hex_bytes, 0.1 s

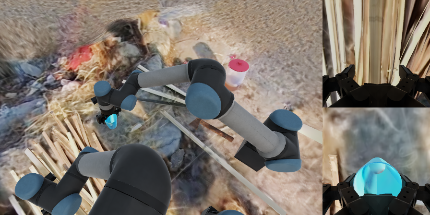R -296 865 570, -10 99 7, 75 3 66, 72. L -408 874 136, 2 100 -1, 62 0 78, 85. Camera 1042, 0 80 60, 100 0 0

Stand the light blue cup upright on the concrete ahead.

7FA7FC7EC800800800000800800800800800800016
